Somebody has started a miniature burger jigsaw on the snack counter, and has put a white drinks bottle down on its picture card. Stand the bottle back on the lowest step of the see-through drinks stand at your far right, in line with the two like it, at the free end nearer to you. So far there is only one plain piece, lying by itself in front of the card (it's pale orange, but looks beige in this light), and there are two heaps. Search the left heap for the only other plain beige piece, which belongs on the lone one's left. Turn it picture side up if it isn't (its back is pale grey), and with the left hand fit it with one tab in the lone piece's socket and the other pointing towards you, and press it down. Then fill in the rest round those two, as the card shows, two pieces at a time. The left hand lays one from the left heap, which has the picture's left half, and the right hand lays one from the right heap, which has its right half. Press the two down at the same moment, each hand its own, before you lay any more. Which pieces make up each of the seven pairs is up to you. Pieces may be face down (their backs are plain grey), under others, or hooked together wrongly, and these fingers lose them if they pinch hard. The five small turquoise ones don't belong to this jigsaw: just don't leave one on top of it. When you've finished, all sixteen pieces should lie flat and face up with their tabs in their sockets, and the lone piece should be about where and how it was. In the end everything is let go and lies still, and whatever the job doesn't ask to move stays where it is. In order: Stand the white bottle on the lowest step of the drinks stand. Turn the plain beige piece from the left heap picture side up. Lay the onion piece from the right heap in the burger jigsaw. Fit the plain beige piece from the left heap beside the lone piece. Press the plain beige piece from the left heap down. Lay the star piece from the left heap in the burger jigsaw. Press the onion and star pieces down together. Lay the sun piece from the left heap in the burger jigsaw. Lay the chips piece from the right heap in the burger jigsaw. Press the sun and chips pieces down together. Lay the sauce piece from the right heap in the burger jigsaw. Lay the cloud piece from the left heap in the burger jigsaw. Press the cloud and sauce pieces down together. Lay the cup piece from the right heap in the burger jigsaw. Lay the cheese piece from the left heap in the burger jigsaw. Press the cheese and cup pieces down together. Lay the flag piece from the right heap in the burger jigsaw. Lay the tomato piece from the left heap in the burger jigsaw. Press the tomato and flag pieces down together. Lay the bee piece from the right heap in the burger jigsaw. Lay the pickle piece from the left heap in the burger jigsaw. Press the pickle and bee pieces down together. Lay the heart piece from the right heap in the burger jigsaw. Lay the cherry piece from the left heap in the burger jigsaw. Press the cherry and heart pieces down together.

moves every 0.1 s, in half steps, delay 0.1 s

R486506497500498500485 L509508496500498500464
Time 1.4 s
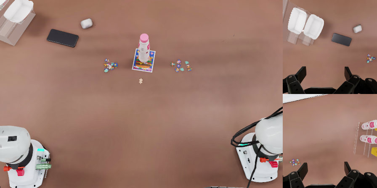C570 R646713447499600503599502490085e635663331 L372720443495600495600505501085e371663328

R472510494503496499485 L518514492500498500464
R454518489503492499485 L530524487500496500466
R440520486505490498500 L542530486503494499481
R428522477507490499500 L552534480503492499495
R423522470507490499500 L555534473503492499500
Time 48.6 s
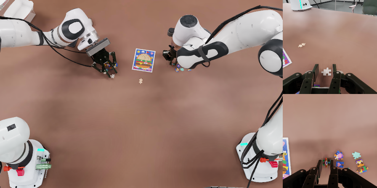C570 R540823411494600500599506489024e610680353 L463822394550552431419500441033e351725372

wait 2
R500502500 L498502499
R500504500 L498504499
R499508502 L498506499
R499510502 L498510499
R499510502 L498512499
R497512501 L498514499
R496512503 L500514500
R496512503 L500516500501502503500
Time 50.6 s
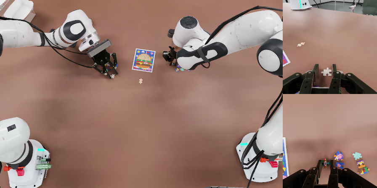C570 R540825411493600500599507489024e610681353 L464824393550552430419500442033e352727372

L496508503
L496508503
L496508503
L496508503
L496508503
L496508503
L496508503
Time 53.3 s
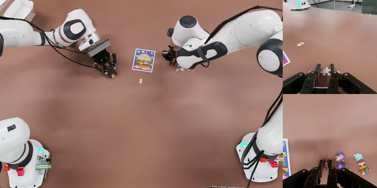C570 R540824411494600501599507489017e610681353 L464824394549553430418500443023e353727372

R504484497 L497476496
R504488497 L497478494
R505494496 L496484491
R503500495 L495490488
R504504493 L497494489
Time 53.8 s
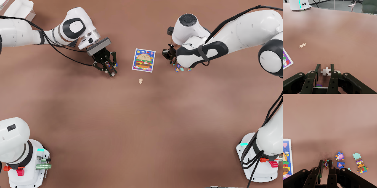C570 R540822412494600501599506489017e610680352 L464822394549553431418501443023e352725372

R502504492 L501496494
R500504496 L504498497
L504498500
L504498502
L504498502
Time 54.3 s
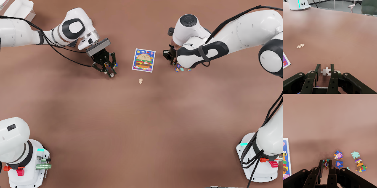C570 R540822411494600500599506488017e611680352 L463822393548553431418500443023e352724372

L504498502
L504498502
L504498502
L504498502
L504498502
L504498502
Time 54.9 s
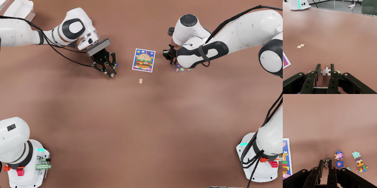C570 R540822411494600500599506488017e611680352 L463821393549553431418500442023e352724372

hold
hold
hold
L501488503494492511500
L501476503486484522500
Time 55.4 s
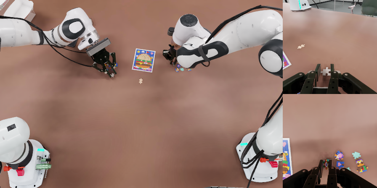C570 R540822411493600501599507489017e611680352 L464821393549553430419499442023e352724372

L499472502477474538500
L495474502472468548500
L491480495465462561500
L487488491460458570500
L485496490457454577500
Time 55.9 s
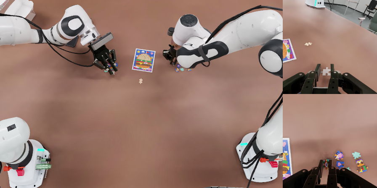C570 R540822411493600500599507489017e611680352 L465816395552551431437469429023e353720371

L485498490454450582500
L484500492451446587500
L482500491449442591500
L482502491448438593500
L482502491447436594500
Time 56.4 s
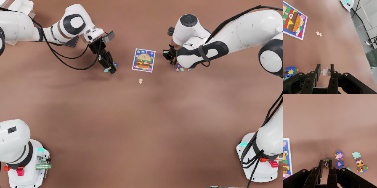C570 R540822411493600500599507489017e611680352 L465815394551553432492425435023e360711370

L481504492445436593500
L481504492445434593500
L483506493446434592500
L484506492446434589500
L483508489448436585500
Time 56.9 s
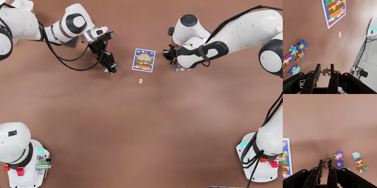C570 R540822411493600501599507489017e611680352 L464815394550556434560423479023e368703367

L483508489448438584500
L483512489453442579500
L485512490456444574500
L487514491460448567500
L487516491462452562500
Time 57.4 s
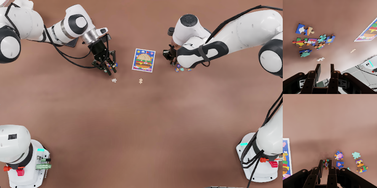C570 R540822411493600501599507489017e611680352 L464818394548559435587463532023e375700365

L488524493469460554500
L489532492473466547500
L492528494483478532500
L493522496492488519500
L496518498499496511500
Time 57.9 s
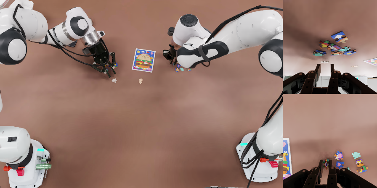C570 R540822411493600501599507489017e611680352 L462822393547560435582497557023e379699365

L497518501
L498520499
L498522499
L498522499
L499520497
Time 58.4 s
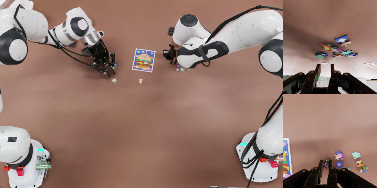C570 R540822411493600501599507489017e611680352 L462822393547560435581499558023e380699365

L501518498
L501518498
L501518498
L501518498
L501516498
L501510498
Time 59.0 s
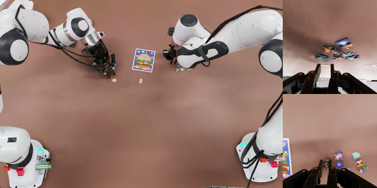C570 R540822411493600501599507489017e611680352 L462824393546561436582500558023e381700365

L502506501
hold
hold
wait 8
L499502502499500497513
L500502500499500497513
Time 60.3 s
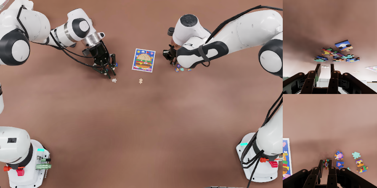C570 R540822411494600501599507489017e611680352 L462825393545562436582500558023e381700365

L500502500498500499512
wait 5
L499490497
L499480497
L499480497
L499480497
L499470497517502511500
L500462496532502521500
L501458494554502538500
L497454480571502554500
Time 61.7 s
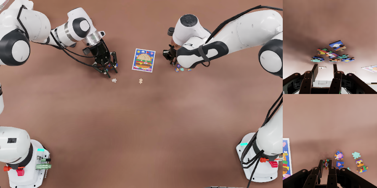C570 R540822411494600501599507489017e610680352 L464825395545566440581499559036e383697363

L489458469581504564500
L482462466587504567500
L475468471584504563500
L473474479581502557500
L474476486557500537500
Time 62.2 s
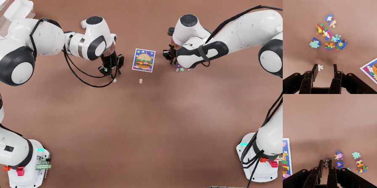C570 R540822411494600501599507489017e610680352 L466823393513597479582502557036e397679344

L477478492535500519500
L476484503519500508500
L471490512512500504500
L473494513510500503500
L483496507510500503500
